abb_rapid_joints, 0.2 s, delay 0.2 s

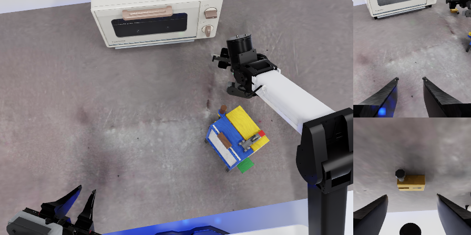R joints 11 132 100 -15 22 -156, 593 -254 39, 66 -25 -71, 35 94 0, 58. L joints -26 30 31 -29 0 -1, 220 195 190, 79 -38 -48, -43 -90 0, 29. Camera 153 10 764, 34 -4 -94, -14 -99 0
T_ROB_R: MoveAbsJ [11.2,132.4,100.2,-15.2,21.8,-156.4], vmax, fine, tool0;
T_ROB_R: g_MoveTo 58.0;
T_ROB_L: MoveAbsJ [-26.1,29.5,30.6,-29.3,-0.3,-0.9], vmax, fine, tool0;
T_ROB_L: g_MoveTo 29.1;

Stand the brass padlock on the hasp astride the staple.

T_ROB_R: MoveAbsJ [10.6,135.5,102.1,-13.7,21.1,-157.3], vmax, fine, tool0;
T_ROB_R: g_MoveTo 58.4;
T_ROB_L: g_MoveTo 29.6;
